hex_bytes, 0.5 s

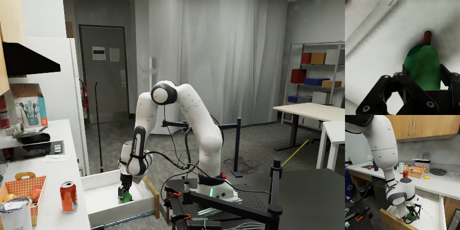R -281 798 1237, -15 99 5, -27 0 -96, 60. Camera 856, 0 24 97, 100 0 0

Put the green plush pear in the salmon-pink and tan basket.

7F180C5CA7FB7F7803C80
